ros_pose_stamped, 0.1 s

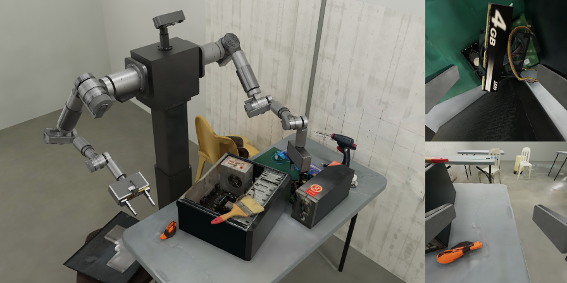R 381 -429 185, 94 -3 -33, -2 -100 1, 80. L 623 284 126, 1 0 -100, 91 -42 1, 80. Camera 1502 -1046 1374, -61 55 -56, 67 74 0
right_pose: {position: {x: 0.3811, y: -0.4295, z: 0.1850}, orientation: {x: 0.817, y: -0.008, z: 0.577, w: 0.010}}
right_gripper: {position: 0.0800}
left_pose: {position: {x: 0.6229, y: 0.2840, z: 0.1265}, orientation: {x: 0.841, y: 0.541, z: 0.004, w: 0.000}}
left_gripper: {position: 0.0799}

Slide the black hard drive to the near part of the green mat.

right_pose: {position: {x: 0.3812, y: -0.4292, z: 0.1851}, orientation: {x: 0.817, y: -0.008, z: 0.577, w: 0.010}}
left_pose: {position: {x: 0.5792, y: 0.2923, z: 0.1139}, orientation: {x: 0.742, y: 0.670, z: -0.001, w: 0.003}}
left_gripper: {position: 0.0800}
